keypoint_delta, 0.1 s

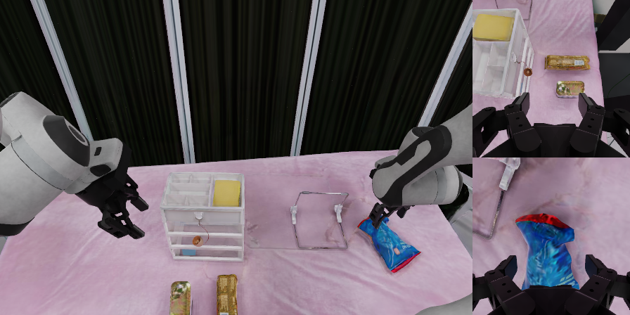R 432 851 636, 0 100 0, 91 0 42, 85. L -208 601 456, 45 89 3, 7 0 -100, 62. Camera 940, -1 68 73, 100 1 0

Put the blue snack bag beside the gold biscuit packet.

R500505499501501501501501500 L500500500500500496500500505
